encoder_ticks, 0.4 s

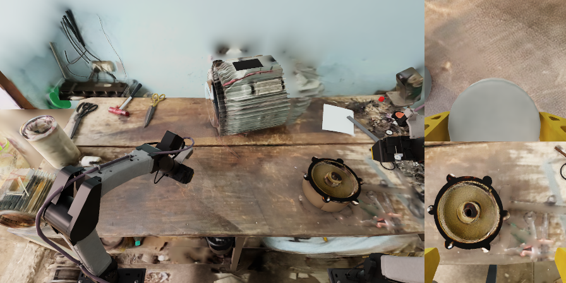R joints -14 76 97 -84 -6 -10, 268 -446 301, 46 1 -89, -3 -100 -3, 94. L joints -29 102 69 -34 1 0, 361 202 72, 36 -20 -91, -48 -88 0, 65. Camera -114 58 820, 64 2 -76, 0 -100 -2
1891,2915,3152,1088,1976,1934,94,1722,3207,2838,1665,2056,2047,65

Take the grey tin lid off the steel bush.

1891,2915,3152,1088,1976,1934,94,1708,3253,2747,1794,2052,2042,24
